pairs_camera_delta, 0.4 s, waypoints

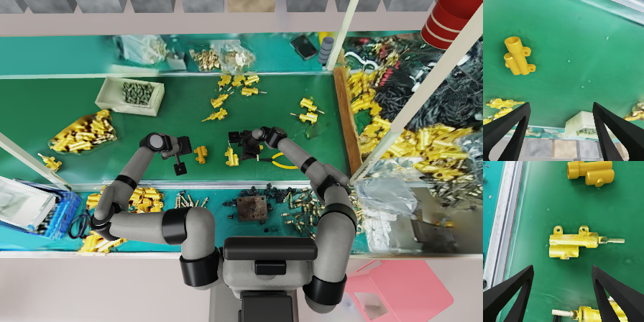R -2 -38 1277, -51 46 72, -13 -87 47, 67. L -263 -44 1220, -10 11 99, -96 25 -12, 72. Camera 1196, -1 -46 -89

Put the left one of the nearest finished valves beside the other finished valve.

done
